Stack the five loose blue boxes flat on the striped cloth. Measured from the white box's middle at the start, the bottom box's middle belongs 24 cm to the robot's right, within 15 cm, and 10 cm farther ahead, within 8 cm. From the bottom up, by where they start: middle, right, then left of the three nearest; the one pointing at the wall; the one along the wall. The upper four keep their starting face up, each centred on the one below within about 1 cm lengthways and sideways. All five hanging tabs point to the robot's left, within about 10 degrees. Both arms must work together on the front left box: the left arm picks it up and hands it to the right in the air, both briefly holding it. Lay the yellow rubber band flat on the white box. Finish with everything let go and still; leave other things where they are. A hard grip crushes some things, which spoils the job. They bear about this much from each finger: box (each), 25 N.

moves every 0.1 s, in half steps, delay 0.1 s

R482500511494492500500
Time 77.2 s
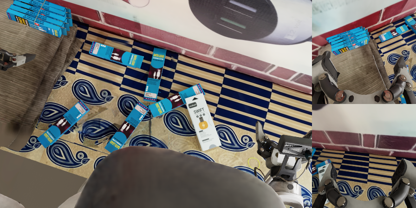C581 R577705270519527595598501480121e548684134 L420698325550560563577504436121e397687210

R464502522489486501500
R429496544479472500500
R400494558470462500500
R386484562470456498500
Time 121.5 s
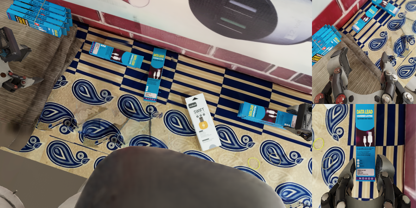C581 R592741272433571520529500596042e598631234 L431705305565569533544501410064e364641211

R499504501501500499518
R499502501501500499518
R499500501500500500513
hold
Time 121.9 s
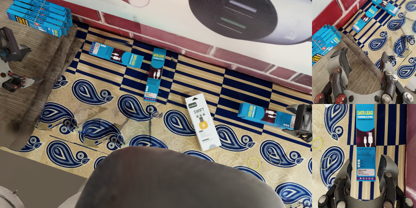C581 R592742272433571520529500596059e598632234 L431705305565569533544501410064e364641211

hold
hold
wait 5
R500486500
R500472500
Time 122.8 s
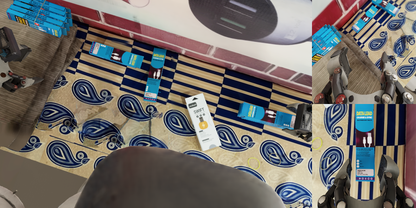C581 R591741273433571520529500596059e598630234 L431705305565569533544501410064e364641211

R489450506500506497500
R475438510498512496500
R429452528497530492500
R391476542495548488500
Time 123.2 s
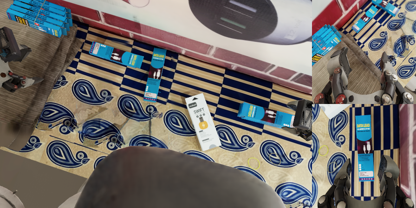C581 R586733276439574528541499591059e595618234 L431705305565569533544501410064e364641211

R361486540491552489500
R359488538488552489500e453436511
R359492538487550491500e451456516
R355492540488552492500
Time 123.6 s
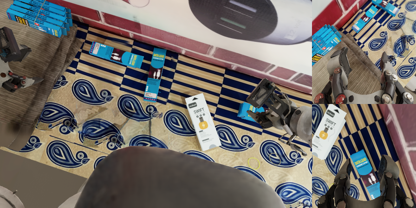C581 R561732286462582543574500567059e586605237 L431705305565569533544501410064e364641211

R355494537487550494500
R352494534486548495500
R354498539486550495500
R351500539484550497500e433544542
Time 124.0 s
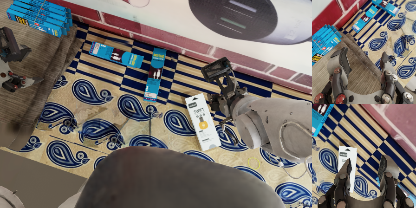C581 R535731295486588546595499531059e573605244 L431705305565569533544501410064e364641211

R354510541484548500500e430566542
R357520541486548501500
R368538538487546502500
R370550535486544504500
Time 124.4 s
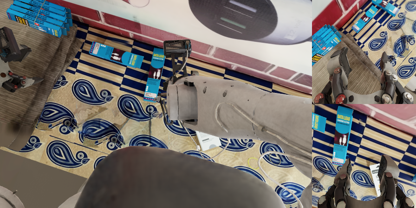C581 R510735304503592539600499495059e558617251 L431705305565569533544501410064e364641211

R407544524489532504500
R433530515495520503500
R472516507497510500500
R487506502
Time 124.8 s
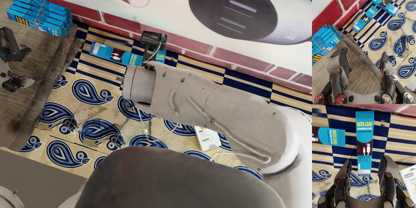C581 R496741308508594532598499479059e545629253 L431705305565569533544501410064e364641211

hold
hold
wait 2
R504512501
R506524502
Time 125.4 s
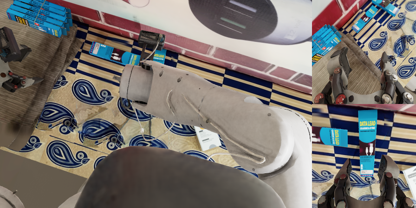C581 R496742308508594532598499478059e544631253 L431705305565569533544501410064e364641211

R507534501
R506536502
R503532500
R501528499
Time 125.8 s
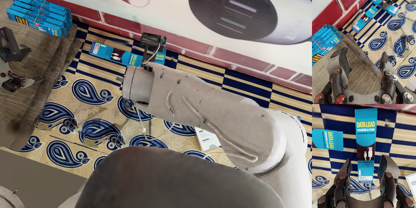C581 R497748308508594532598499478059e543635253 L431705305565569533544501410064e364641211

R500522497
R501518499
R501508501500500500494e506516500
R501502501500500500494e507510498
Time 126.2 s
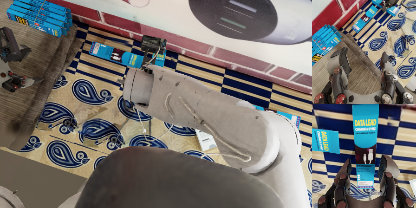C581 R497751308508594533598499479058e542638253 L431705305565569533544501410064e364641211

R500502500500502500487
R500500500500502500487
R499500501500500500487
R499500501500500500487
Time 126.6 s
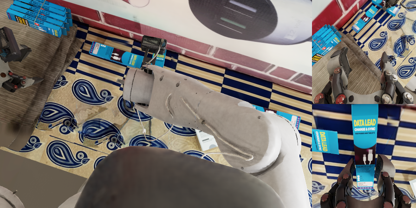C581 R497751308508594532598499478043e543639253 L431705305565569533544501410064e364641211

R500500500500500500487
R500500500500500500487
R500500500500500500494
R500500500500500500494
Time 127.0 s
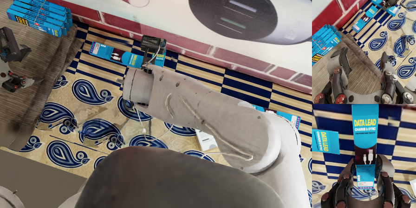C581 R497751308508594532598499478042e543639253 L431705305565569533544501410064e364641211

R500492497500500500494
R500484494500500500504
R498466493
R497452492
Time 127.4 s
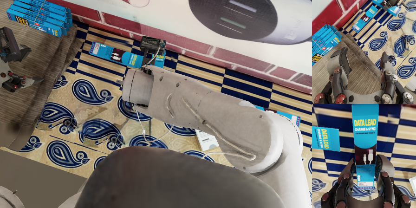C581 R497749307508594532598499478042e544637253 L431705305565569533544501410064e364641211

R498464496
R499484501
hold
hold
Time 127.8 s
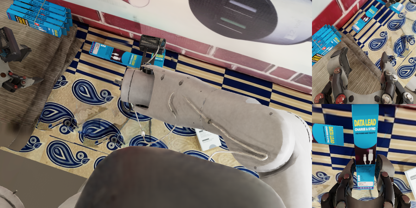C581 R497745306508594532598499478042e546633253 L431705305565569533544501410064e364641211

hold
R496492486
R492488469
R526468453500482500500
R561448447500464500500
R602440454501454499500
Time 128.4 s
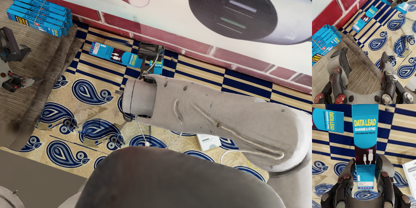C581 R500739297503594533600500491042e554625252 L431705305565569533544501410064e364641211

R619444456501450499500
R633464452500446497500e581398457
R637480451500444497500
R643494447498444496500
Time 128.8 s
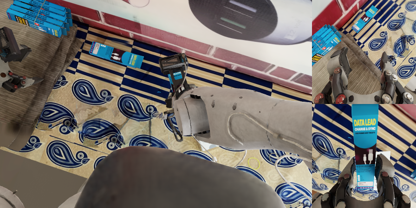C581 R522732287489594533595500532042e569607246 L431705305565569533544501410064e364641211

R641498446498444496500
R641498446500446497500
R638498446500446497500
R639500449500446497500
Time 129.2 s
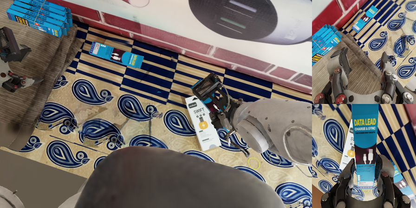C581 R548731276476594525572500569042e580598237 L431705305565569533544501410064e364641211

R637502451500444497500e557496460
R635504454500446497500e557506463
R628506455501452499500
R594506469501466499500
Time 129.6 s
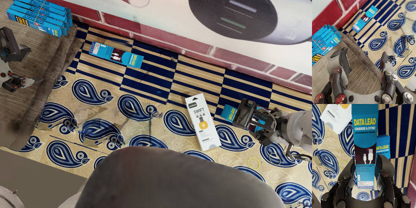C581 R573732265469594513537499593042e589598231 L431705305565569533544501410064e364641211

R565506478501480499500
R529504488500490500500
R512504495
hold
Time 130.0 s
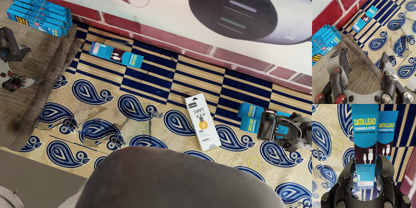C581 R581732263469594511529498596042e592599229 L431705305565569533544501410064e364641211

hold
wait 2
R502504507
R505506515
R512512535
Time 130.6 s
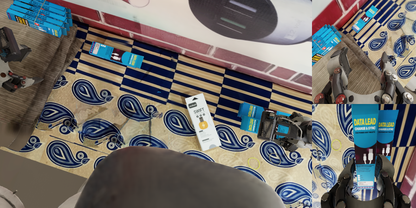C581 R582733264469594511528499596042e592601231 L431705305565569533544501410064e364641211

R514518547
R514522550
R511522542
R506520524
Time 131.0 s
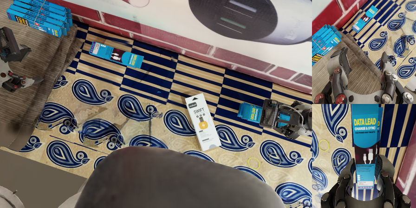C581 R585737273469594511529499596042e592606234 L431705305565569533544501410064e364641211

R502520510
R499516501
R499510501
R499504501500500500518
